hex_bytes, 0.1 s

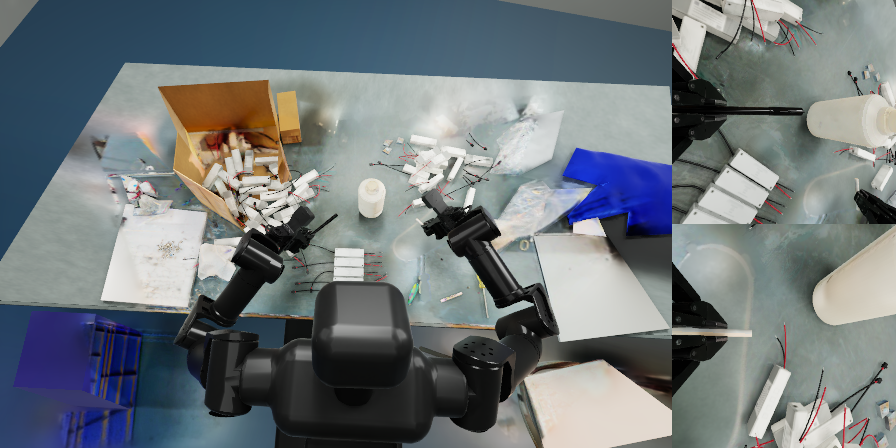R 326 1142 434, -27 92 29, 73 0 68, 7. L -83 1103 388, 47 79 38, 62 1 -79, 10. Camera 1213, 1 93 36, 100 -1 0

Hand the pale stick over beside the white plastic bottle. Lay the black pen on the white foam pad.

83F78F8167FC80C81EFFF7757C678C88382F756FFF
